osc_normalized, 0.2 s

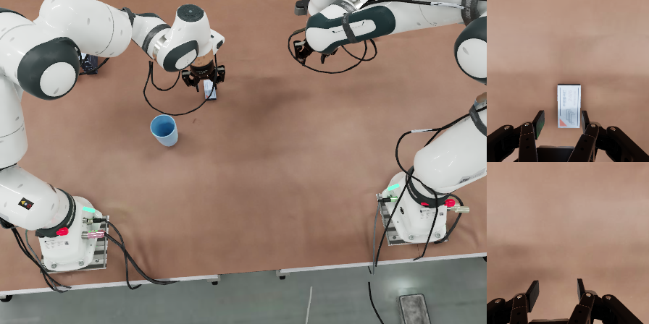R 427 -261 139, -2 -1 -100, 4 -100 1, 58. L 419 90 39, -3 -2 -100, 5 -100 2, 58. Camera -277 4 1184, 34 -2 -94, -8 -100 -1

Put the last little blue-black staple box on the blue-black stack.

[0.001, 0.002, 0.001, 0.000, 0.000, 0.000, -0.30, -0.002, -0.002, 0.002, 0.000, 0.000, 0.000, -0.30]
